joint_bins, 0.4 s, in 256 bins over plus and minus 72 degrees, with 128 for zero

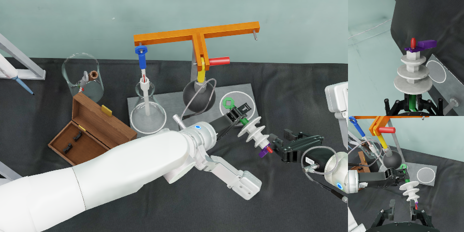R joints 37 62 -28 -115 104 54 -23, 486 -164 303, 62 51 -60, 46 -85 -25, 27. L joints -75 22 89 -84 17 16 -30, 576 -92 199, 61 -55 -57, -31 50 -81, 14. Camera 106 15 1126, 45 3 -89, 7 -100 0

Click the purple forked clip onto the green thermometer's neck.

113 156 132 125 92 101 179 101 112 113 153 131 171 146 119 0
